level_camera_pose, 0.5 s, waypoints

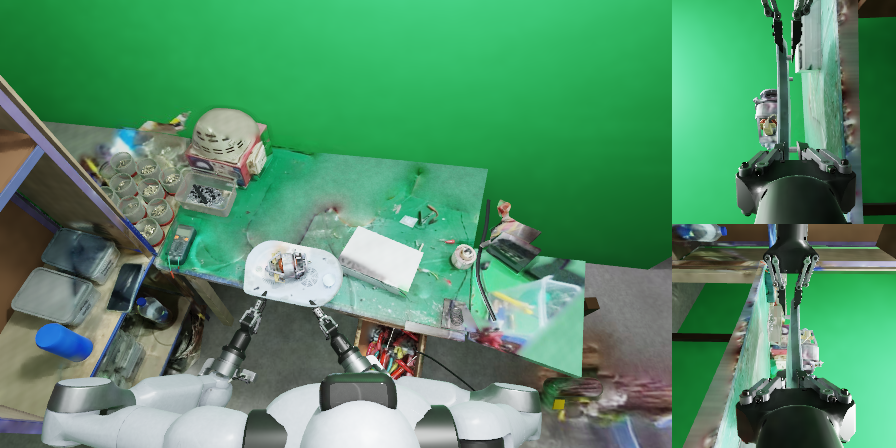R -53 1188 377, -58 -1 81, -2 -100 -2, 14. L -192 1189 403, 40 0 92, 0 100 0, 19. Camera 1282, 1 88 48, 100 -1 0
R487797344442499581498400498014 L452797351540500592500600500019

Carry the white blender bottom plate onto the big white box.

R534796353457498590499400497000 L501795365554497584501600502000
